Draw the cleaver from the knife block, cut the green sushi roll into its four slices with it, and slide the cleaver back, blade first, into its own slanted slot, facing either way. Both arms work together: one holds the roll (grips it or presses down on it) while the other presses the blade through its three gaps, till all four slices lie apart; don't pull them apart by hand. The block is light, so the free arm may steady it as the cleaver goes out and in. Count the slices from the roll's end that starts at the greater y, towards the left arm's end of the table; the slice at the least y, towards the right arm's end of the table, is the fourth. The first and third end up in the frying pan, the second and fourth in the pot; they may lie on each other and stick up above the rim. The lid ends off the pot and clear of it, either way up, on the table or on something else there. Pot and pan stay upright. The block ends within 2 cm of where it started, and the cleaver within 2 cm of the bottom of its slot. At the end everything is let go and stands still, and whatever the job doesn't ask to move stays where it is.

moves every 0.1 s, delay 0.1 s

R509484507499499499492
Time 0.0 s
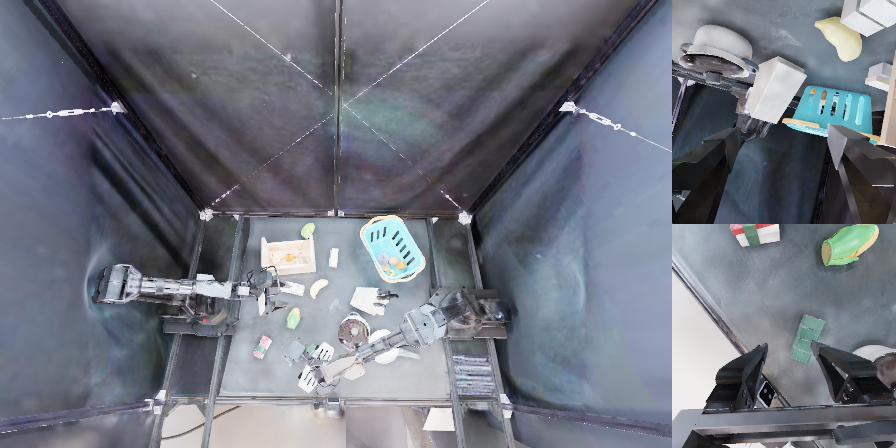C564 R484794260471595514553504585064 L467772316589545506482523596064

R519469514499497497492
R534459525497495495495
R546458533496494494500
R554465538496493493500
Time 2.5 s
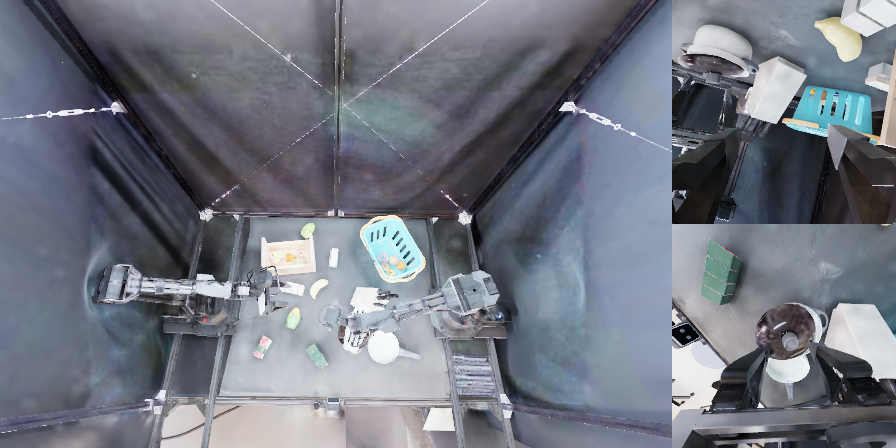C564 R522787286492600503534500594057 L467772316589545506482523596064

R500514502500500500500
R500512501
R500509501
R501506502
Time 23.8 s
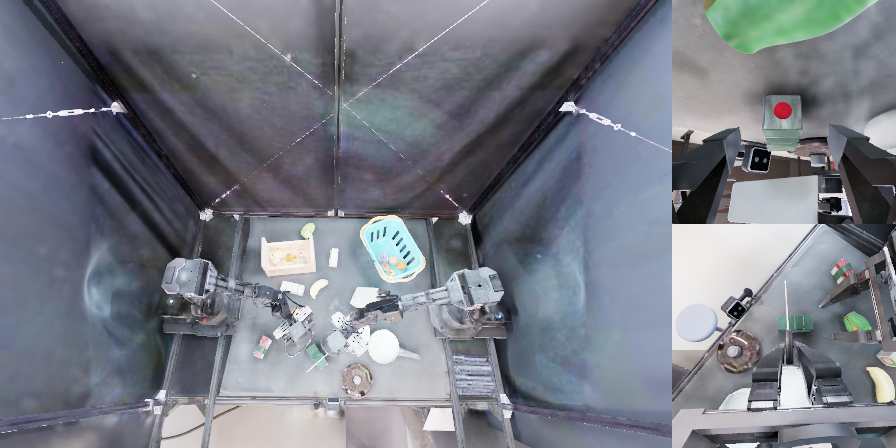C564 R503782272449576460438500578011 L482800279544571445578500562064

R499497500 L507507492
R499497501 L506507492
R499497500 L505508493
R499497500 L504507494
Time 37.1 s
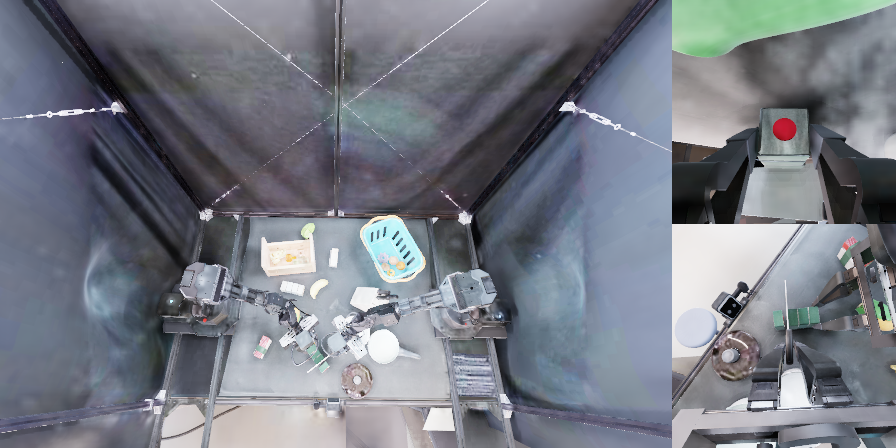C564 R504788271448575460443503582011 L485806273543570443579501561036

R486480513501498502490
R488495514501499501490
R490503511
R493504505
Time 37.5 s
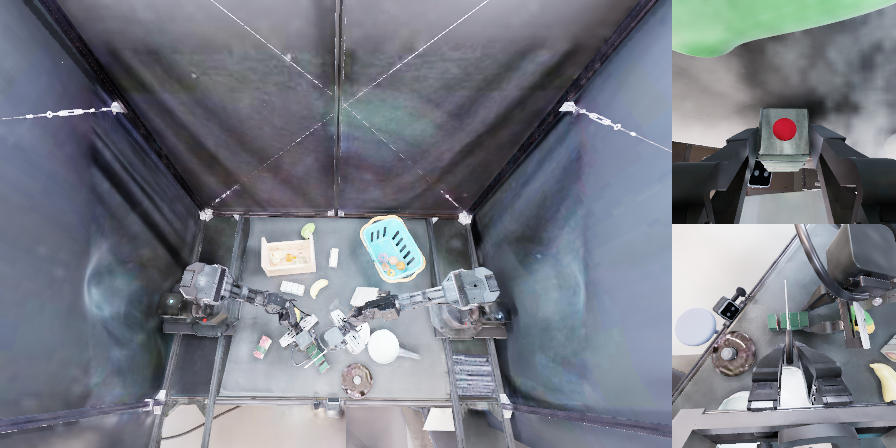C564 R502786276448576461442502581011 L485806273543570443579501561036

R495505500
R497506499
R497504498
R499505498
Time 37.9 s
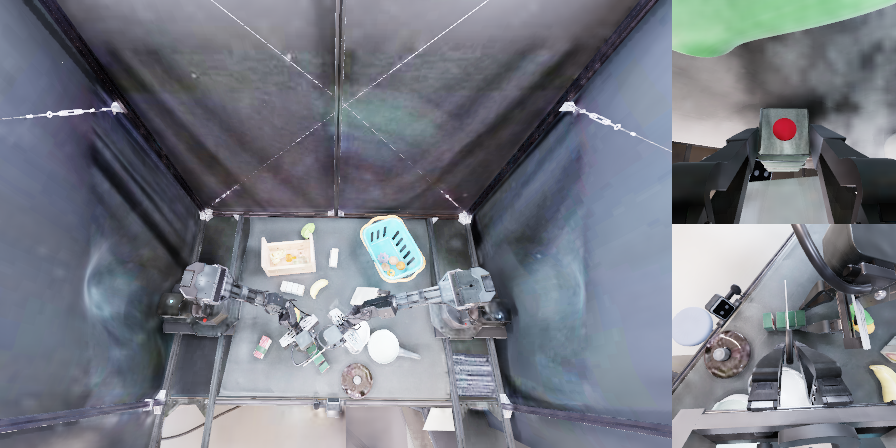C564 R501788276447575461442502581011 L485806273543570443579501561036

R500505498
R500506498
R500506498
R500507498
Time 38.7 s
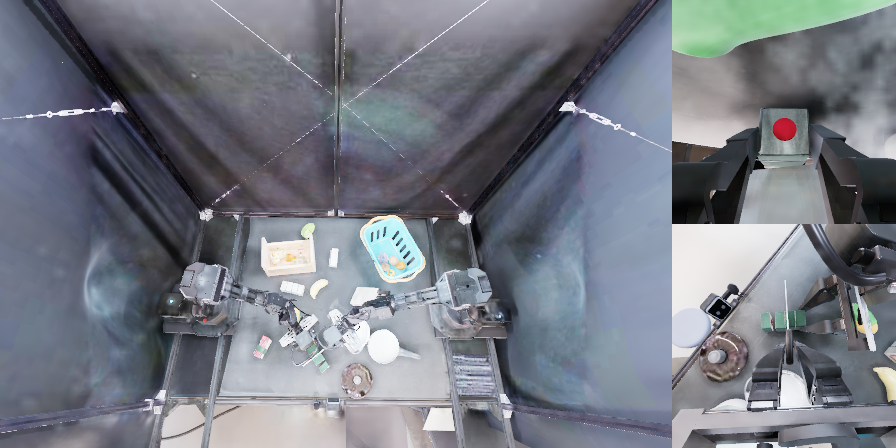C564 R500791276446574460442502581011 L485806273543570443579501561036

R502505498
R502505499
R502505498
R502505498
R502505498
R502505499
R502505499
R502505499
R502505499
R502505499
R502505498
R502505499
R502505498
R502505499
R502505498
R503505498
R500491498500499500490
R497477498499500502490
R500484495500498500490
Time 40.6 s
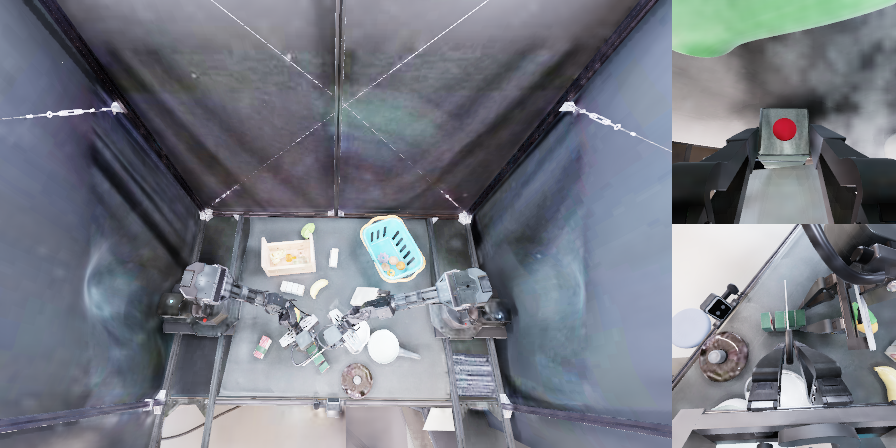C564 R501790276447575460442502582011 L485806273543570443579501561036

R500492494500498500490
R499495494
R498498494499499500490
R500501494
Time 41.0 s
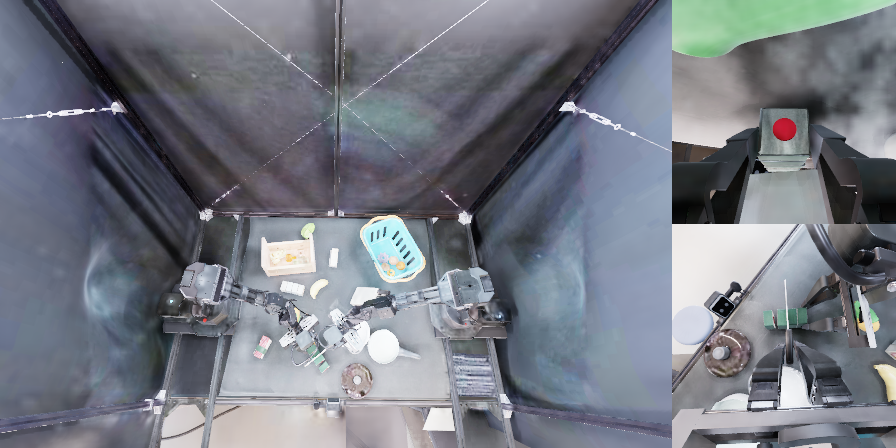C564 R502790276449576460441503581011 L485806273543570443579501561036

R500502495
R499502495
R500504495
R500505496
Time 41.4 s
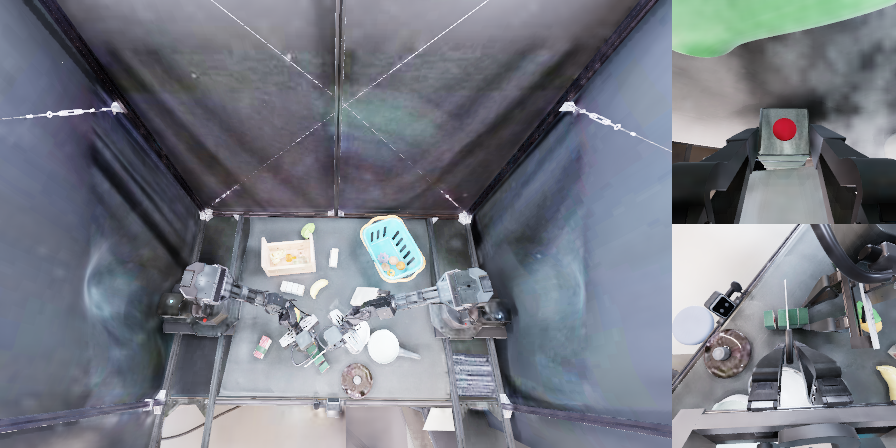C564 R501791275449576460441503581011 L485806273543570443579501561036

R501506496
R501504496
R501502496
R500501497
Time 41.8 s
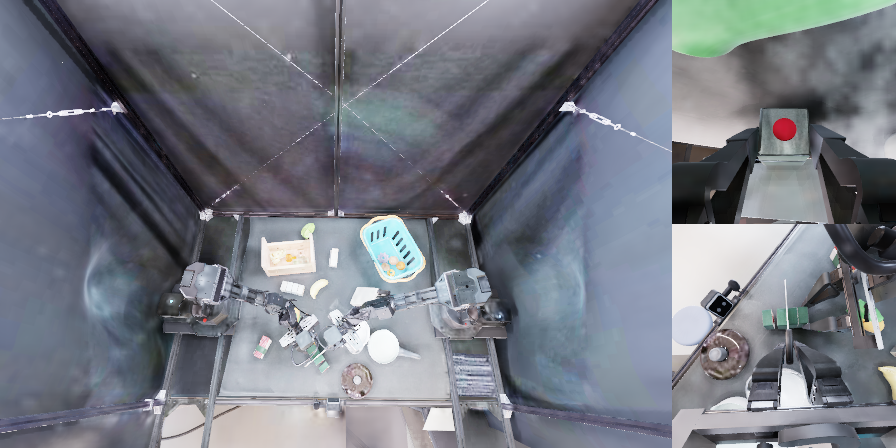C564 R501792276448576460441503581011 L485806273543570443579501561036

R499500499500500500490
hold
hold
hold
hold
R499499498
hold
R500500498
hold
R499499499
R499499498
R499499498
R499499498
hold
hold
R499499498
hold
R499499498
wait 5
R499498499
R499498499
hold
R500502498
R501507498
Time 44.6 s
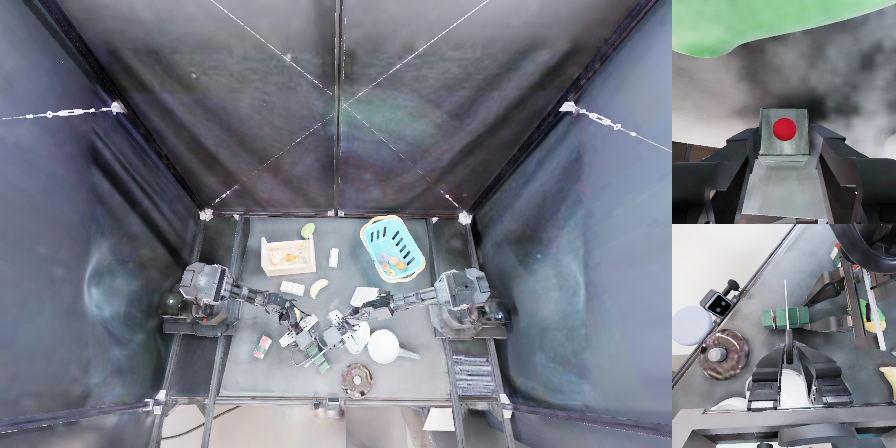C564 R501793275448576460441503581011 L485806273543570443579501561036

R501505497
R502508498
R503510498
R504510499
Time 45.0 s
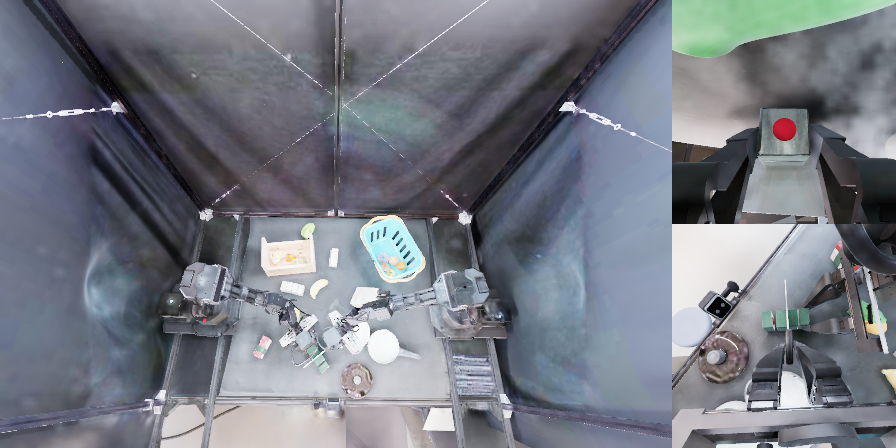C564 R500794275447575460441503581011 L485806273543570443579501561036

R504511501
R505513502
R504512503
R505510504
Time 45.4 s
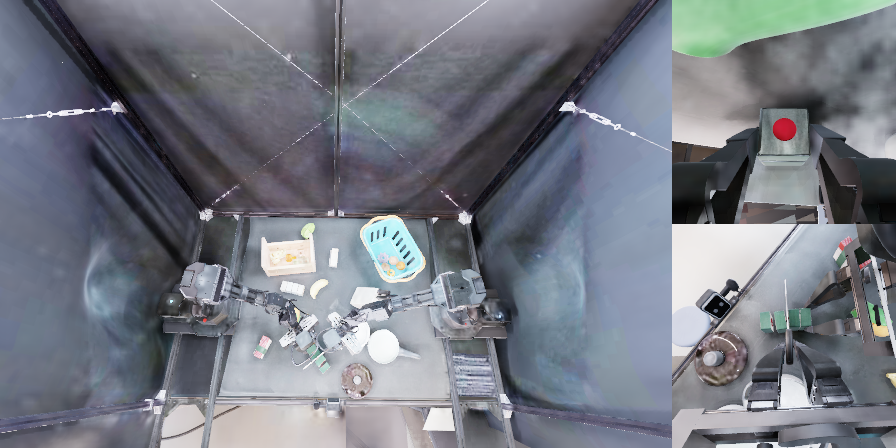C564 R500796274448575459441502580011 L485806273543570443579501561036

R505507505
R505506504
R505507504
R505506504
R505506504
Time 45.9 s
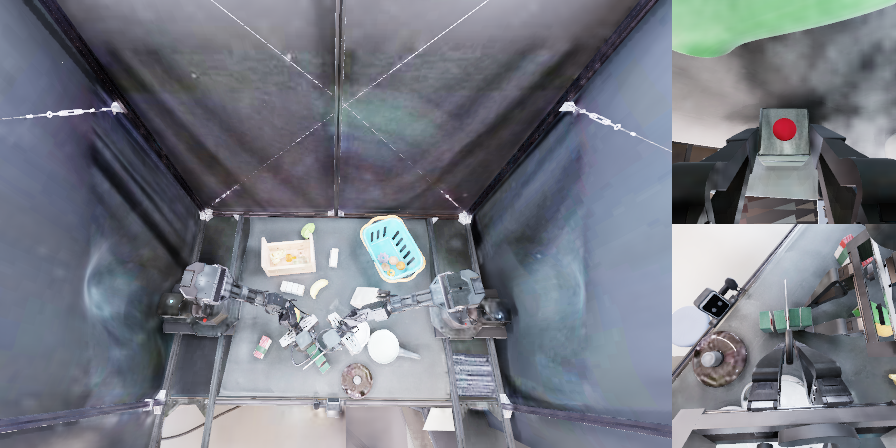C564 R500796274448575459441503580011 L485806273543570443579501561036

R505505504
R505505504
R505506504
R505505505
R504504504
R503502503
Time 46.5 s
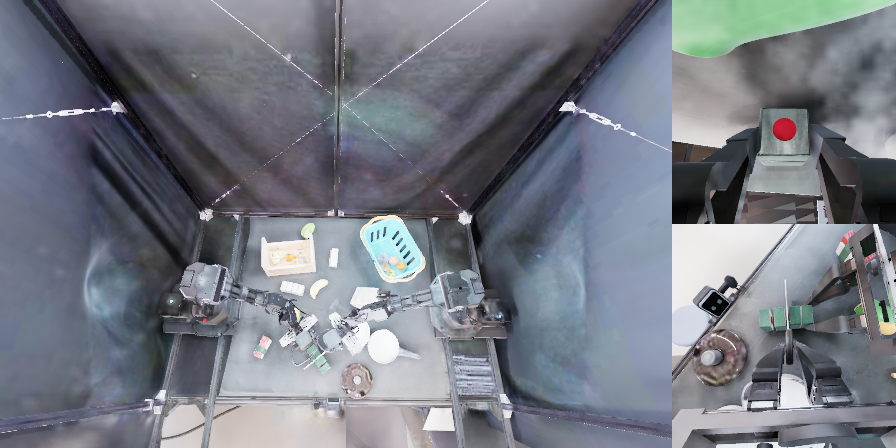C564 R501797274448575459441503581011 L485806273543570443579501561036

R502501503
R502502503
R502501503
R502502503
R501501503
R500501502
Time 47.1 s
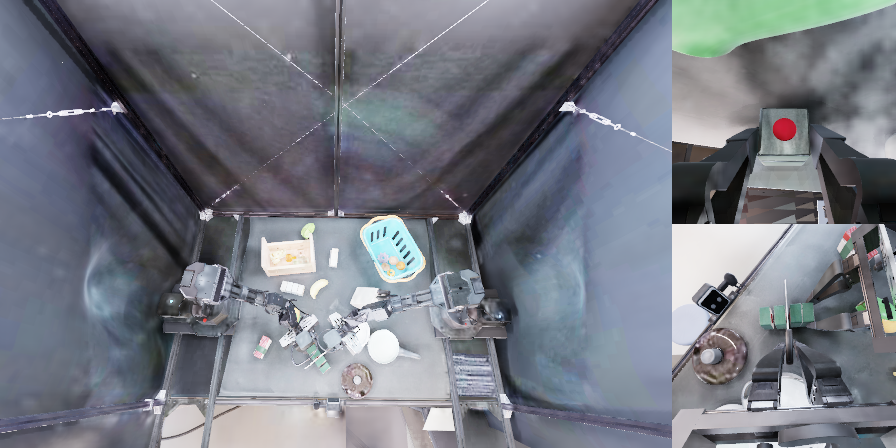C564 R501798274449576459441503581011 L485806273543570443579501561036

hold
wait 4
R497481501500500502490
R494463500499499502490
R493453502499499503490
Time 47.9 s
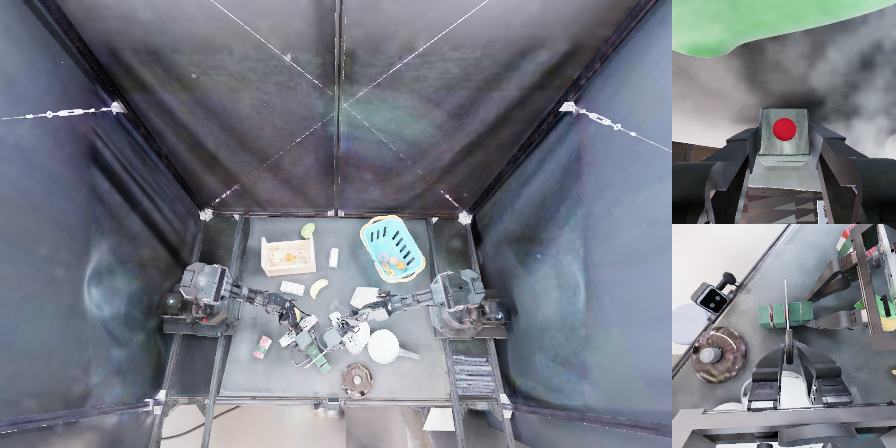C564 R501796275449576460441504581011 L485806273543570443579501561036

R492451503500499504490
R490467508
R488481512501499502490
R490496512501500501490
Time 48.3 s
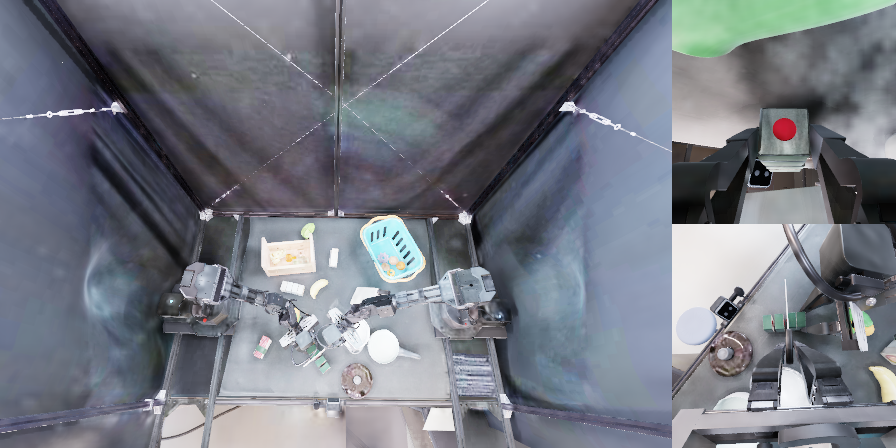C564 R500786276449575459440503580011 L485806273543570443579501561036

R493505510
R495506505
R496507502
R498508500
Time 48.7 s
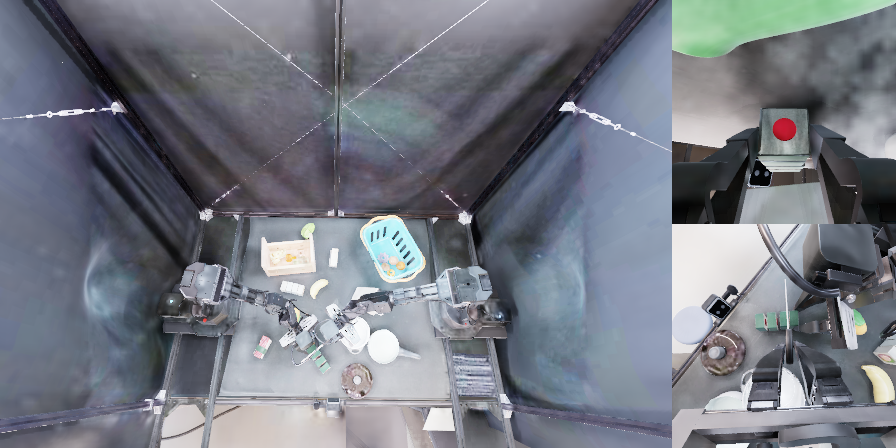C564 R499787279449576459440503580011 L485806273543570443579501561036

R499506500
R499506499
R499506500
R500507500
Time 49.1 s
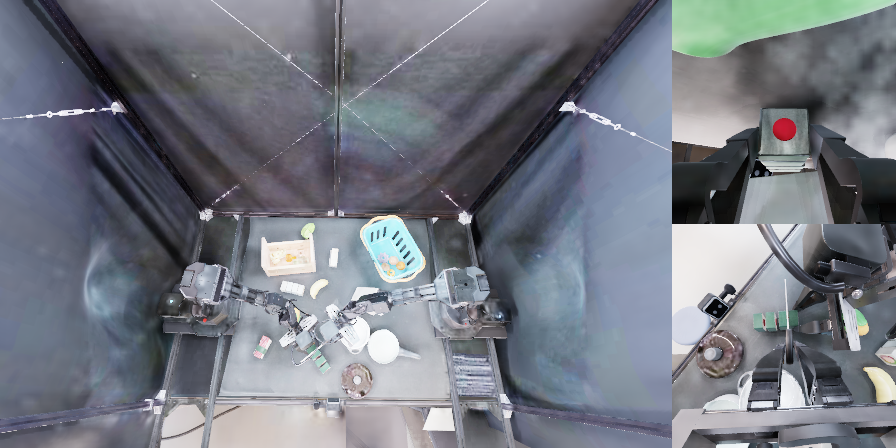C564 R498789279448575459440502580011 L485806273543570443579501561036

R500507500
R500506499
R500507500
R501506500
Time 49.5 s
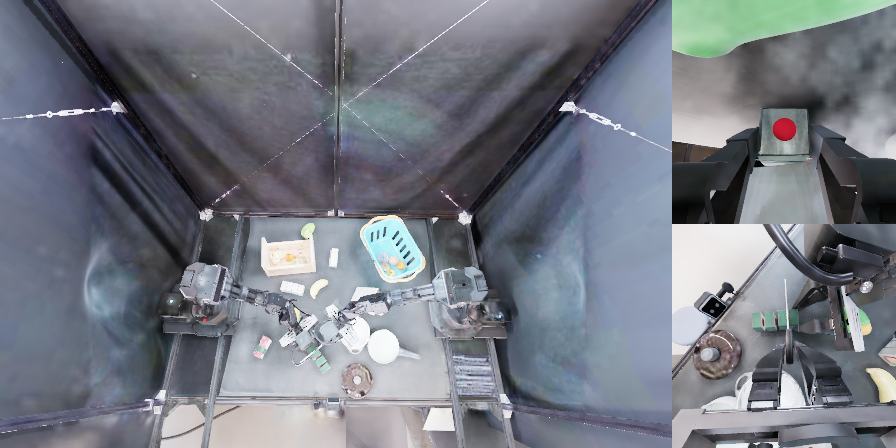C564 R498791280448575459441502580011 L485806273543570443579501561036

R501504499
R501502499
R499501499
hold
hold
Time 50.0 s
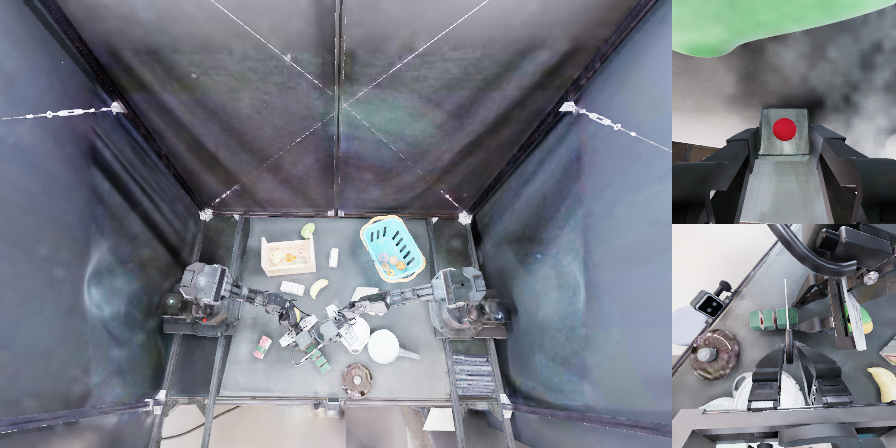C564 R498792280448575460441503581011 L485806273543570443579501561036

hold
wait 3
R500503497
R500506496
R501506496
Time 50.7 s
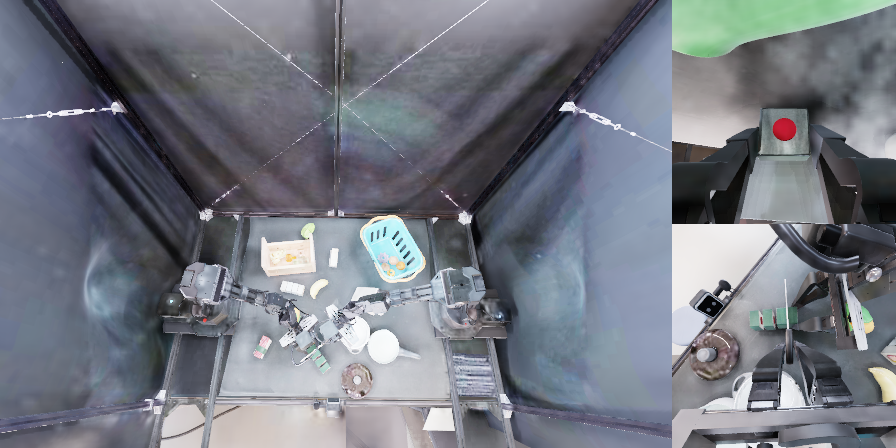C564 R498793280448575459441503581011 L485806273543570443579501561036

R501506496
R502509496
R502508497
R502509499
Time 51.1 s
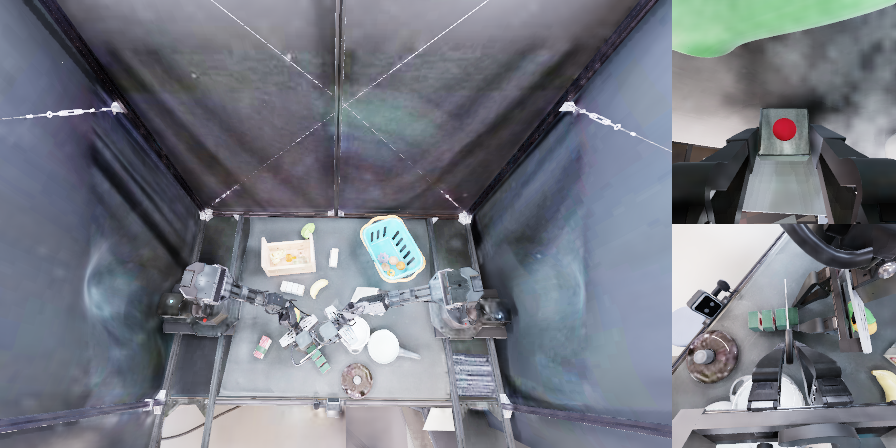C564 R497794279448575459441503581011 L485806273543570443579501561036

R502510500
R502509501
R502506501
R503503501
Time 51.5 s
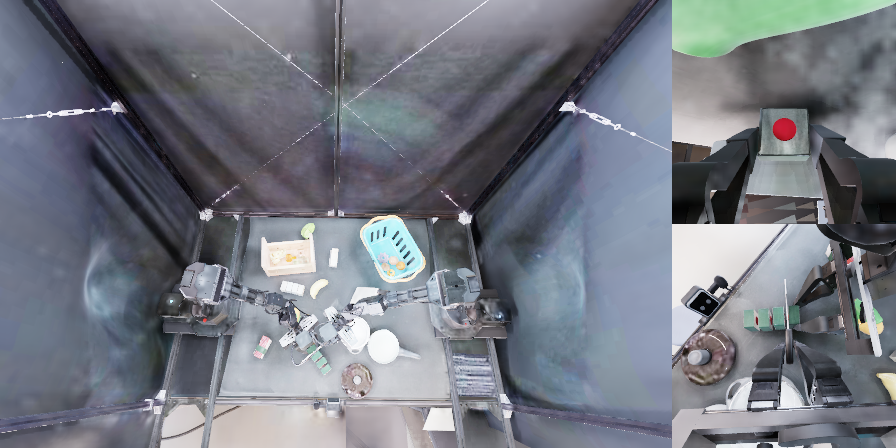C564 R497797279448575459440502580011 L485806273543570443579501561036

R503502500
R503501501
R502501501
R503501500
R503501501
R503501500
R503501501
R503502501
R502500501
R502500501
R502501501
R502500501
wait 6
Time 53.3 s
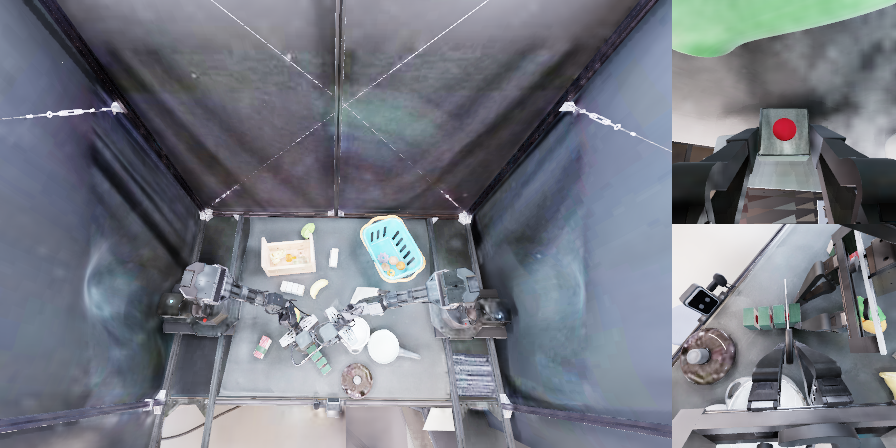C564 R498798279449575459441503580011 L485806273543570443579501561036

hold
R500498500
R497478499500500502490
R494457499500500503490
R499449498500500503490
R506453497
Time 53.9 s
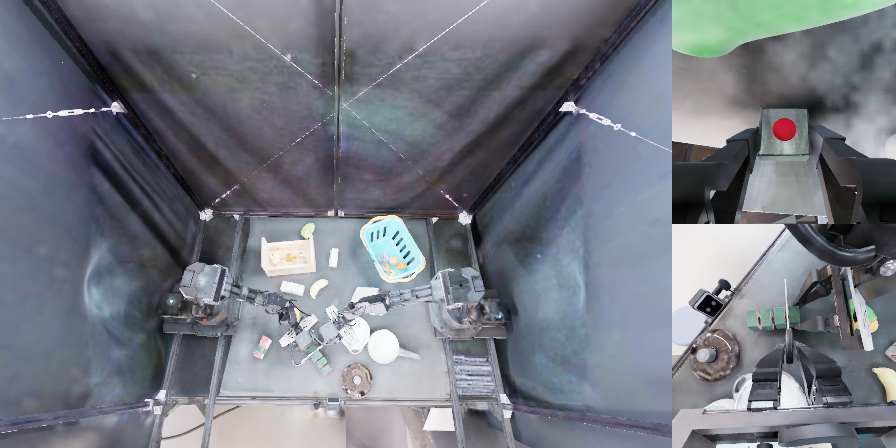C564 R498789279448575460442503581011 L485806273543570443579501561036

R521465496
R533474494
R545476499503507495490
R549472506504516489490
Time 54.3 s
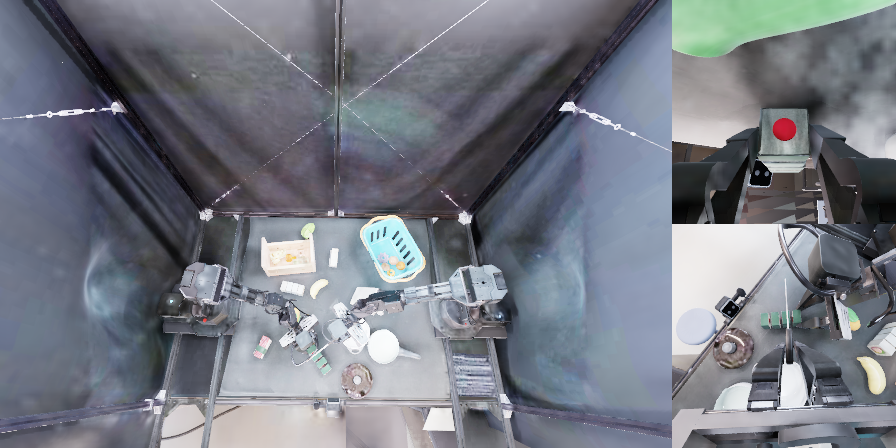C564 R508778279447576462445503583011 L485806273543570443579501561036

R547464511506521487490
R545462515508522487490
R546464519509523485490 L501486502500499499490
R546465519508524484490 L501472504
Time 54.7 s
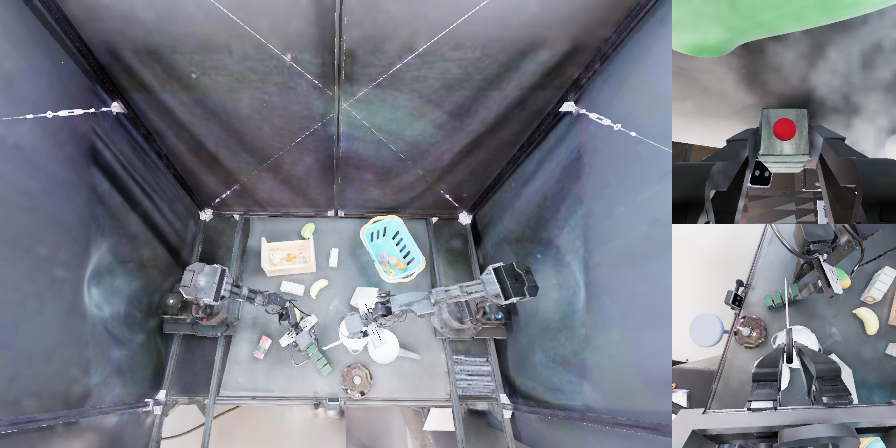C564 R526766284454587481473507596011 L485806273543571444579501562036

R546466519506524484490 L504453502
R545465519504524484490 L508442501500500496490
R546468519501525484490 L530448500502497496490
R546470519500526483490 L546461499503493498490
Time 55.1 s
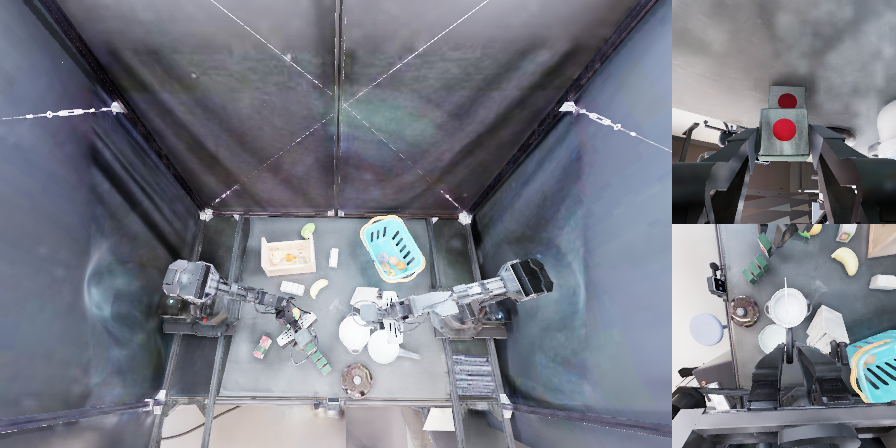C564 R542756290468595495501505600011 L485794274543571444577504564036

R546471517499526483490 L562474498504490499490
R545472517498526483490 L570483497504489500490
R539485517498523484490 L575487497505488500490
R533498515498520485490 L577488497505487500490
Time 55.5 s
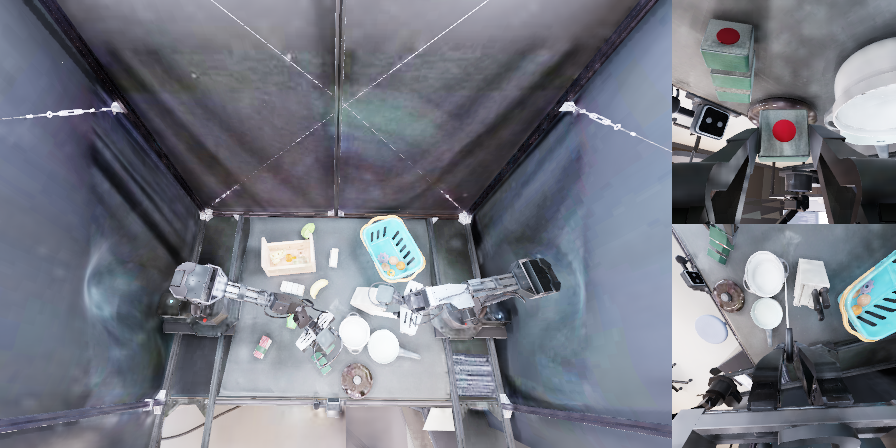C564 R561746296491600500536503593011 L507788274547576455565505576036

R513513510499512490490 L577490498505487499490
R497524507501505493490 L578490498505487499490
R489527504501500496490 L578491498504487499490
R487527504500499496490 L577491498504487499490
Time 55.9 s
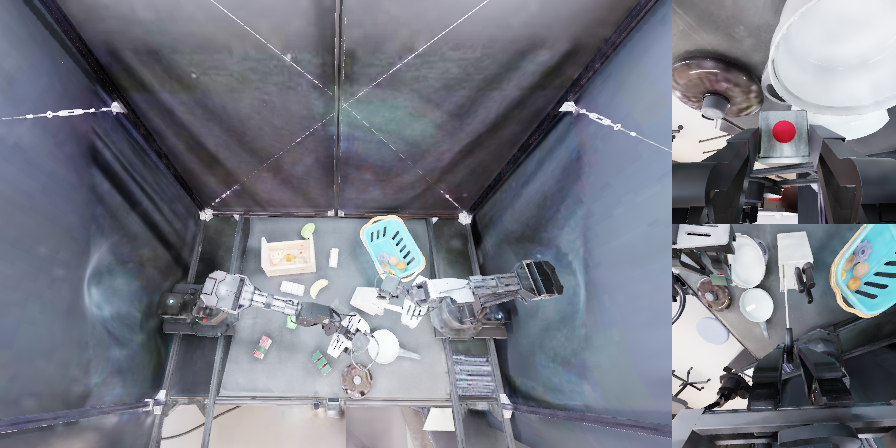C564 R564750299498600500545501589011 L532789274550580467549505587036

R491518503 L571494499504489498490
R494511503 L565498499504490498490
R497506501 L543510499503494498490
R498505501 L524518499502497497490
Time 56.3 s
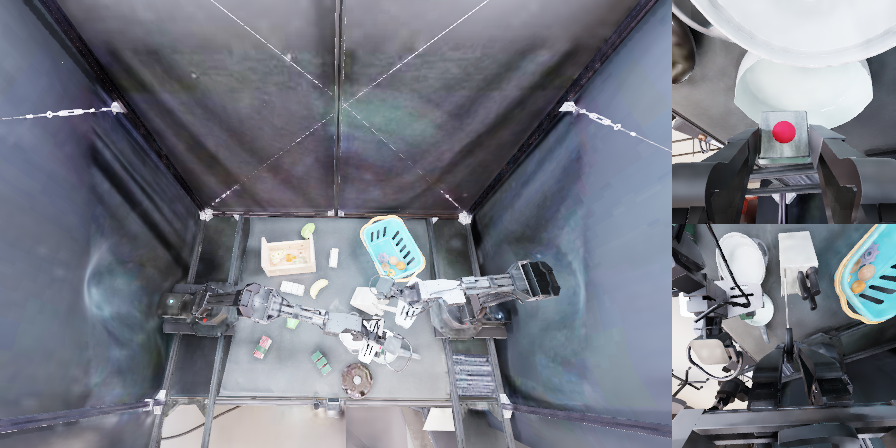C564 R562754299499600499545501589011 L551796274550584478537502593036

R498505501 L511515498500499497490
R497505502 L509507498499500495490
R497505502 L510500499500500495490
R497505502 L509498499500500495490
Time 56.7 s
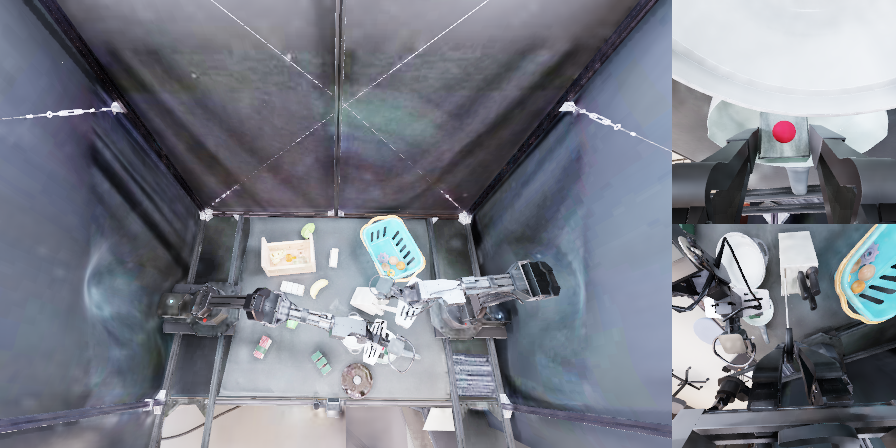C564 R562754299499600499545501589011 L553805274551583478536502593036

R497505501 L506498500500500497490
R498505502 L505497500
R498504501 L504497500
R499503501 L503497499
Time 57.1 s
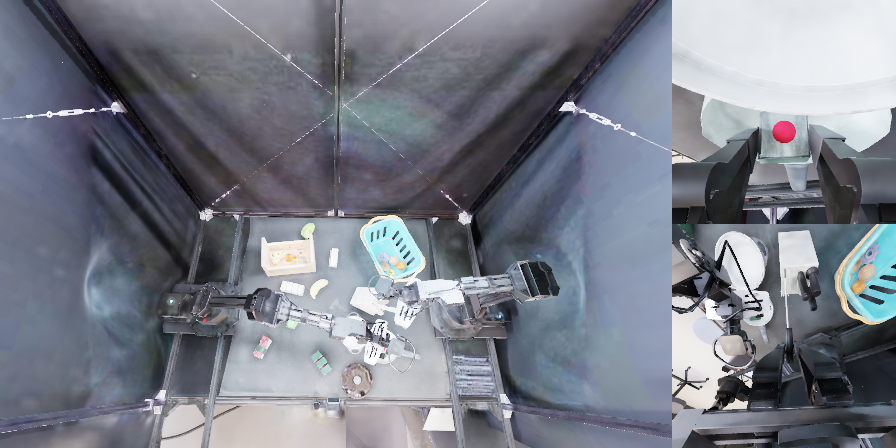C564 R562754299499600499545501589011 L554805274552582479536501593036

R499503501 L502497499
R499503501 L503496499
R499503501 L502496499
R499503501 L503496500
R499503501 L502496500
R499503501 L503496500
R499503501 L503496499
R499502501 L503496500
L502496500
L502496500
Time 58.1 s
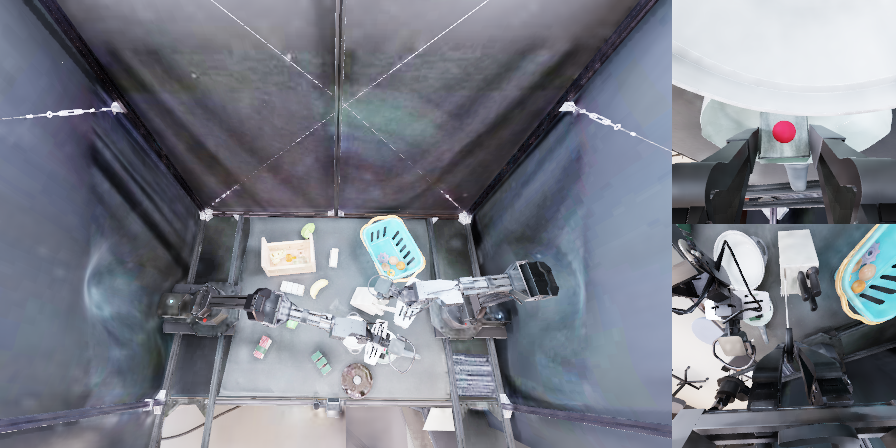C564 R562755299500600499545501589011 L554805274553582479536501593036

L502496499
L502496500
L502496499
L502497500
L502496500
L503496500
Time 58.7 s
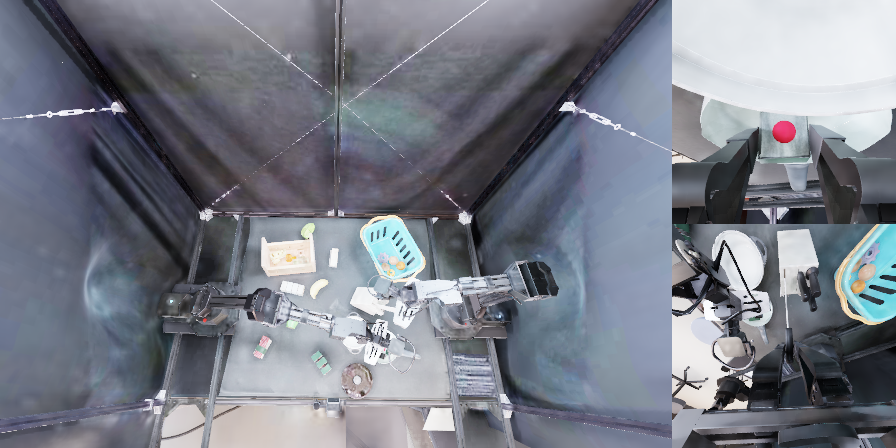C564 R562755299501600500545500589011 L554805274553582479536501593036

L502496500
L502497500500500499514
L501497499500500499509
L501497500500500499507
L503490499
L504471501499500496500
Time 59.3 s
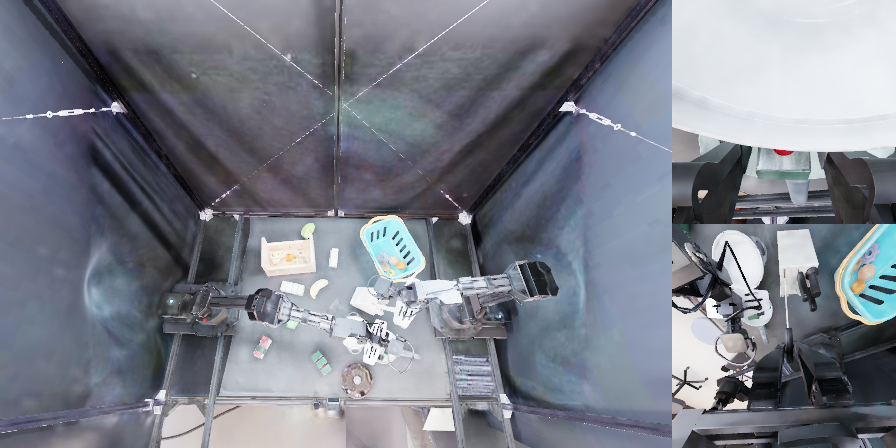C564 R562755299501600500545500589011 L553808274551584479536502593045

L504456504499499496500
L504451502499500495500
R498501500500502500490 L496444497499500494500
R496501499500503500490 L487443492499500493500
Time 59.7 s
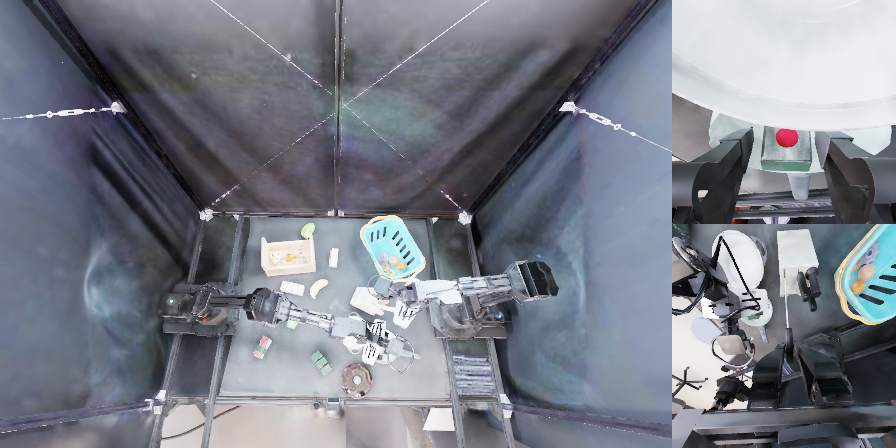C564 R562755299501600500545500589011 L551804274549584479536503593045

R496501499500503500490 L488448490499500493500
R497500499 L482451490500501493500
R497499500 L474456492500501494500
R498498499 L474455495499501494500
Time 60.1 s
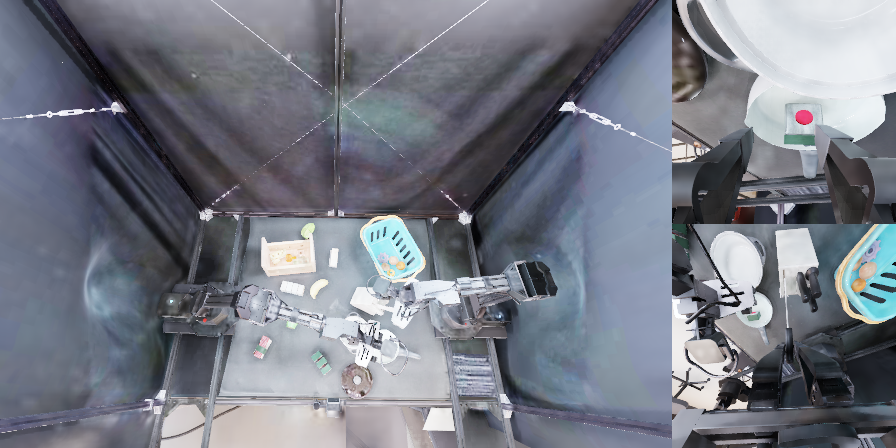C564 R561756299502600500547499588011 L542796272550584479536502593045

R498499499 L473458503499500494500
R498500500 L471461509499500494500
R498501500 L468463513499500494500
L481469510499500495500
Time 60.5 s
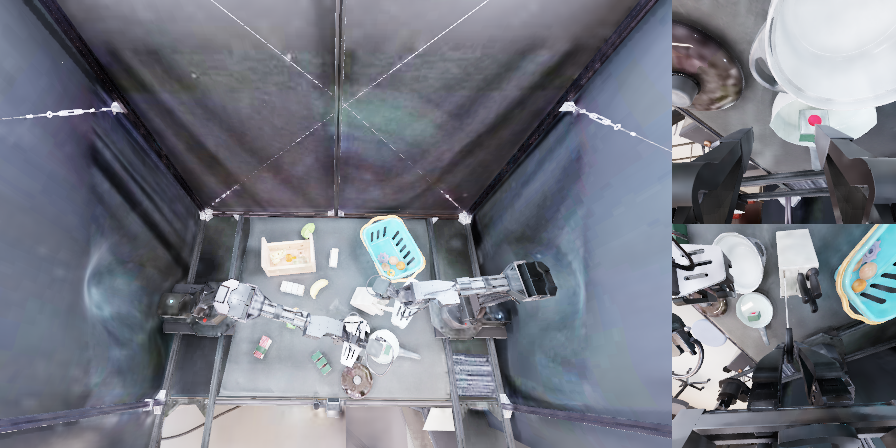C564 R561756299501600500547500588011 L530789273550584478537502593045

R499502500 L480471512499500495500
R499503501 L476472515499500495500
R499503501 L469469517499500495500
R500502501 L481472513499500495500
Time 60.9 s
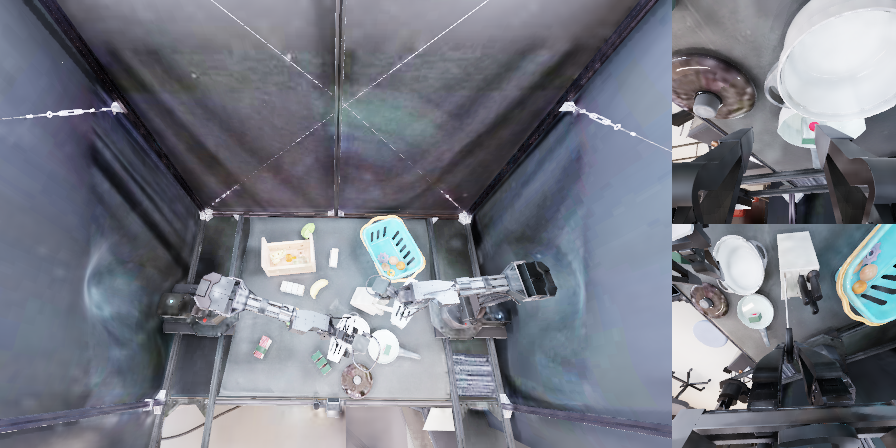C564 R560756299500600500547500588011 L520785276550583477538502592045

R500502500 L480474514500500495500
R500504500 L475475516500500496500
R500504501 L470472518500500496500
R500503500 L480477514499500496500
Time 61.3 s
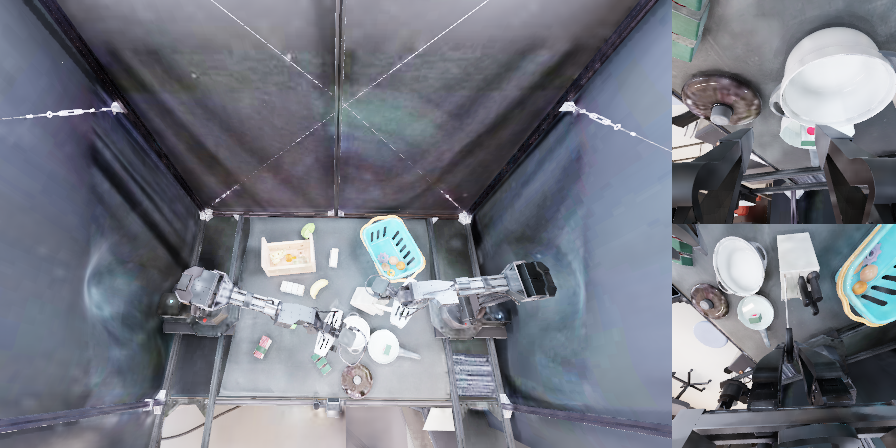C564 R560757300500600500547500588011 L511782279550583477539501592045

R500503501 L480479515499500496500
R500504500 L474480516500500497500
R500504501 L469477520500500496500
R500503501 L479482516500500497500
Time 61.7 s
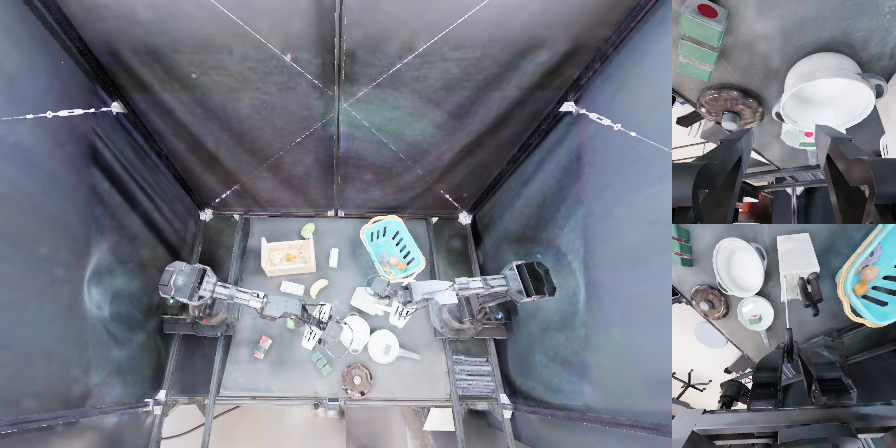C564 R559758300500600500548500588011 L500777285551583477540501592045

R501504501 L479483516500500497500
R500503500 L474484518
R500504500 L468481521
R501503501 L479484516
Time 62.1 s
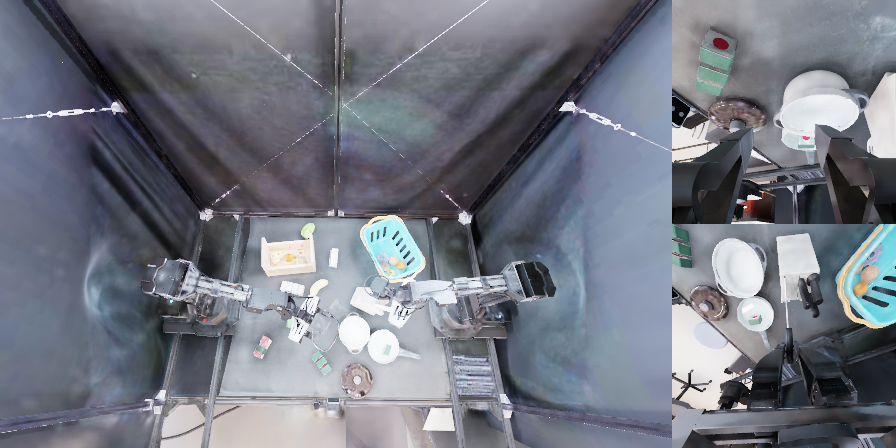C564 R559758300500600500548500588011 L490774290551583476541501591045

R501502500 L479486516
R501502500 L475486519500501498500
R501502500 L469484523
L479487517
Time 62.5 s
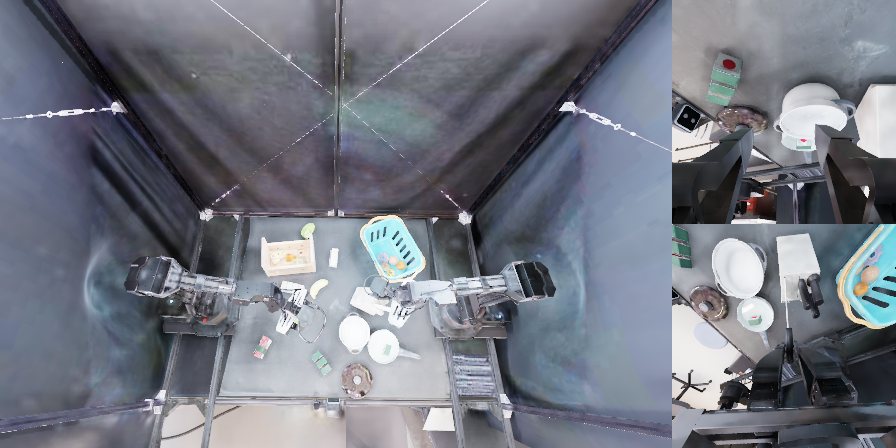C564 R559758300500600500548500588011 L481770295551582476542501591045

R501502500 L479488516
R501502499 L474489518
R502502500 L470487522
R501502500 L479490517
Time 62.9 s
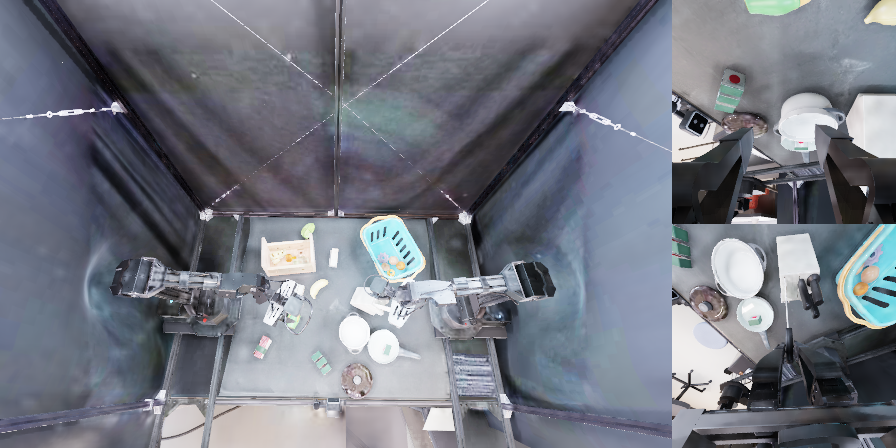C564 R559759300501600500548500588011 L471767301552582475542500591045

L482492514500500499500
L483493512
L484492512
L487493511
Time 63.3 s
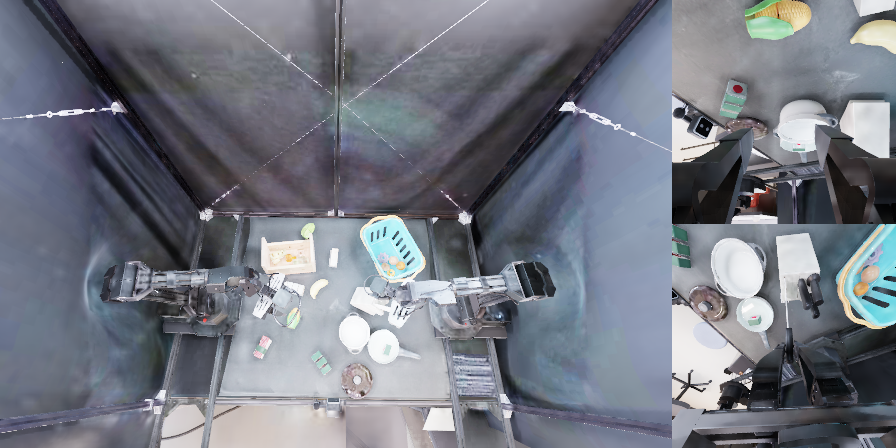C564 R559759300501600500548500588011 L464765305552582475543500590045

L489494509
L492496507
L494496507500500499500
L495496506
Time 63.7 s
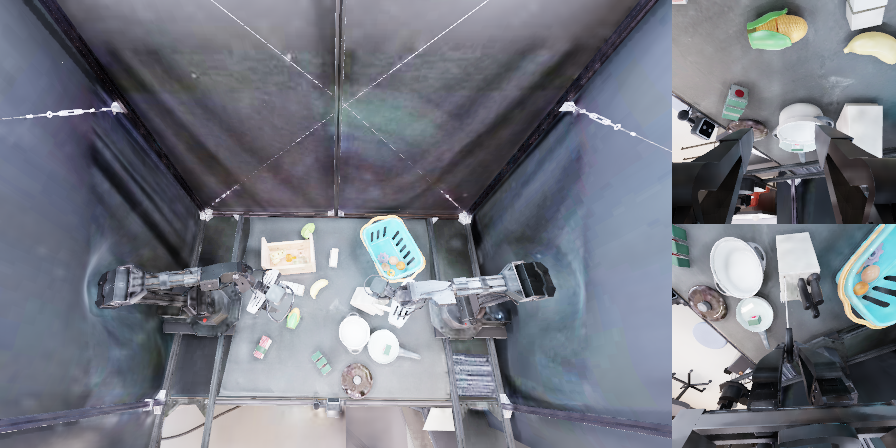C564 R559759300501600500548500588011 L461763307552582475543500590045

L495497507
L498498504
L500498503
L501501501500500501500
